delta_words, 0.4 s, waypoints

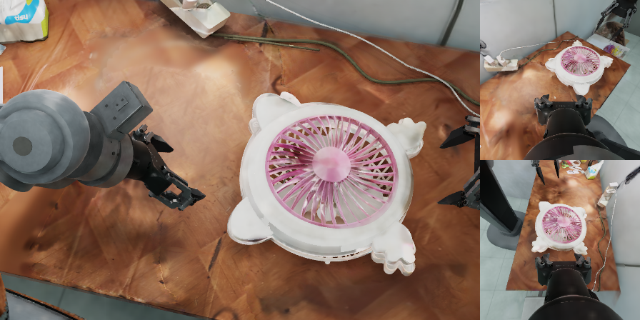R 283 813 428, -38 91 18, 15 -13 98, 81. L -75 825 437, 44 84 31, 55 2 -83, 87. Camera 986, 0 87 48, 100 0 0

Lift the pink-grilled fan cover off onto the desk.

R left 11 down 23 away 107 tipnear 7 ccw 26 tipright 9 close 1 L right 76 down 17 near 44 tipnear 5 cw 6 tipleft 5 close 1
